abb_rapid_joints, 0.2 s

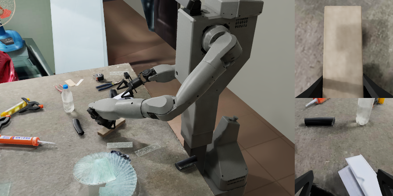R joints 32 -4 -3 125 -4 -27 0, 437 -247 125, 91 1 -41, 1 -100 2, 89. L joints 57 16 -81 -58 -1 -20 83, 561 -41 38, -44 -24 -87, -53 85 3, 50. Camera 874 1507 1312, -27 -78 -56, -94 33 0
T_ROB_R: MoveAbsJ [31.8,-4.4,-3.1,124.7,-3.8,-27.4,0.5], vmax, fine, tool0;
T_ROB_R: g_MoveTo 89.1;
T_ROB_L: MoveAbsJ [57.0,16.1,-81.3,-58.2,-1.3,-20.4,82.6], vmax, fine, tool0;
T_ROB_L: g_MoveTo 50.4;

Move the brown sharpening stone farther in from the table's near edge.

T_ROB_R: MoveAbsJ [31.6,-4.3,-3.0,124.9,-3.8,-27.7,0.4], vmax, fine, tool0;
T_ROB_R: g_MoveTo 88.9;
T_ROB_L: MoveAbsJ [57.0,15.0,-81.0,-55.7,-1.5,-22.0,81.4], vmax, fine, tool0;
T_ROB_L: g_MoveTo 36.3;
